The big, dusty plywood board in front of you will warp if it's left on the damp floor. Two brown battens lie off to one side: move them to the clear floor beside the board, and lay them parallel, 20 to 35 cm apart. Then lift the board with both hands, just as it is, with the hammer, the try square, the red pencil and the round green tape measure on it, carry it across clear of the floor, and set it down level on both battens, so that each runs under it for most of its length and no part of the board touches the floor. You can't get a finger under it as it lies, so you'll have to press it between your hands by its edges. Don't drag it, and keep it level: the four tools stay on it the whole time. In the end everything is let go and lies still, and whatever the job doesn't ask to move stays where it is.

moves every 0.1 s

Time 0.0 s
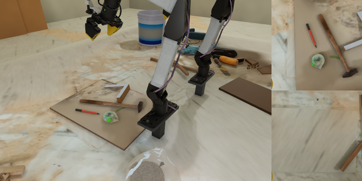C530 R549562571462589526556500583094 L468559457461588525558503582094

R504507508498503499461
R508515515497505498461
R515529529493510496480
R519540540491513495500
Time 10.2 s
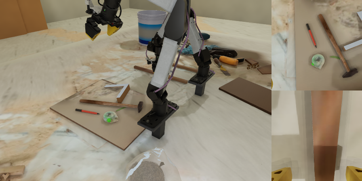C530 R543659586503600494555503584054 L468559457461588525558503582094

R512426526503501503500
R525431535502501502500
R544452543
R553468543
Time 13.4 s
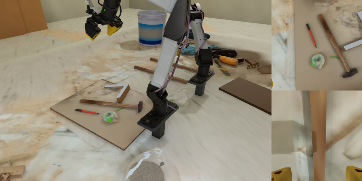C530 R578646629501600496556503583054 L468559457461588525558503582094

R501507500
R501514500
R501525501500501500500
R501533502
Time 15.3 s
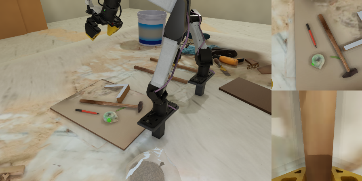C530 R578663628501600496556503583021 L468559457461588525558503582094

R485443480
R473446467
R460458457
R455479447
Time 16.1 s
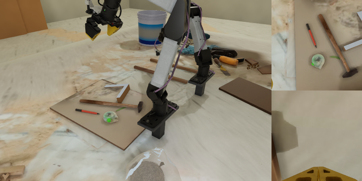C530 R561650603502600492551506586000 L468559457461588525558503582094

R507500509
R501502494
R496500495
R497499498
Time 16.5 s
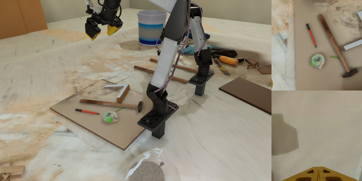C530 R563651604503600492552505585000 L468559457461588525558503582094

R498498498
R499498498
R500495508500501500540
R501492516501501500540
R503485534502501501540
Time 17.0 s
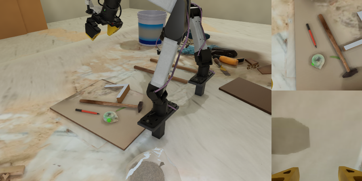C530 R562650606502600493552505585043 L468559457461588525558503582094

R505482547502501501516
R513484553502502500508
R519489550
R521497535
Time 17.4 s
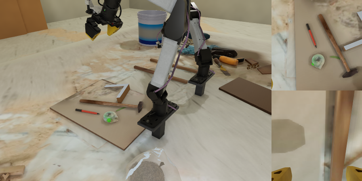C530 R564645626500600500554500584055 L468559457461588525558503582094

R521503524496500498500
R515504507495499498500
R509503500496499499500
R504500498497499499500
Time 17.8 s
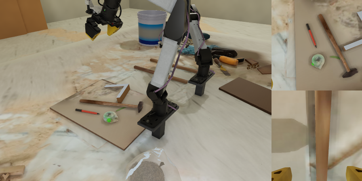C530 R568646630501600497554502584055 L468559457461588525558503582094

R502499499
R502499500
R502499501
R502499501
R502499501
R502499501
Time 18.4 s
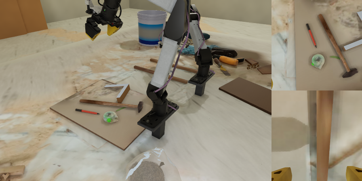C530 R568646629501600496554503584055 L468559457461588525558503582094

R501499501
R501500501
R502501501
R502501500
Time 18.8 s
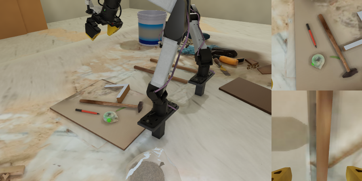C530 R568646630501600496554503584055 L468559457461588525558503582094

R502501501
hold
hold
hold
hold
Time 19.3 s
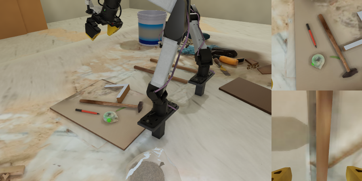C530 R568646630501600496554503584055 L468559457461588525558503582094

hold
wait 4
R508505496
R516510491501501500500
R525521486
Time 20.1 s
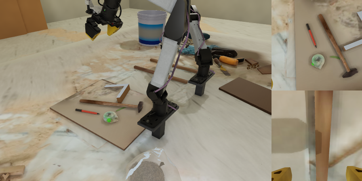C530 R570648629501600494554504584055 L468559457461588525558503582094

R529523486503502501500
R520520498507501502500
R509518509509500502500
R499517515510499502500
